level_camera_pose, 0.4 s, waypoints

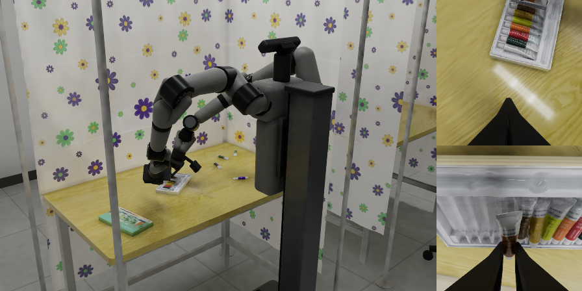R -205 788 1784, -34 93 9, -26 0 -97, 11. L -229 739 1605, 0 77 64, 100 0 0, 0. Camera 823, 0 34 94, 100 0 0
R449697696466593509474500403011 L443685651500577564600500500000

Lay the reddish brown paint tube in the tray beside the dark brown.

R449698696466593509474500403024
